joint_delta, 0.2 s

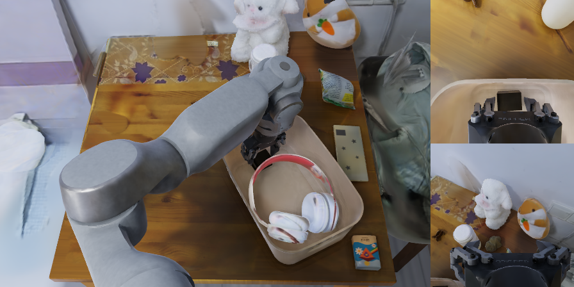R joints -117 -57 66 89 146 -28 22, 665 -216 333, 56 9 -83, 16 -99 -1, 102. L joints -1 -72 64 -71 -151 21 -71, 528 11 29, 12 2 -99, 13 -99 0, 56. Camera 65 199 878, 53 -10 -84, -29 -95 -8

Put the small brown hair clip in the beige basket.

L501500500500501499501505
